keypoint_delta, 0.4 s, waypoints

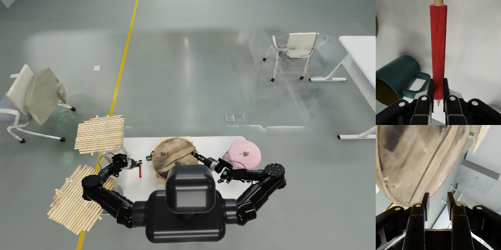R 58 1102 458, -67 41 62, -53 -85 -2, 28. L -335 1315 457, 28 93 25, -93 33 -18, 13. Camera 1431, 1 85 52, 100 -2 0

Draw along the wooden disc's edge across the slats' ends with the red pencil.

R507504498504495510503485512 L517531493491498506469513490
